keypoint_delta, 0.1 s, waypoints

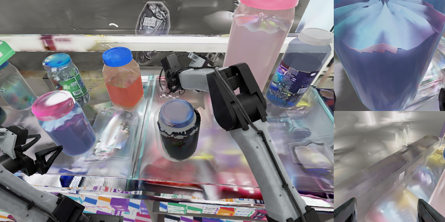R 148 462 641, 76 25 60, 63 -2 -78, 61. L -386 457 313, 42 33 84, 89 0 -45, 98. Camera 568, -3 72 69, 100 4 0

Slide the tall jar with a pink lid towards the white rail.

R512518506513492492501495494 L499499501501500498502501499
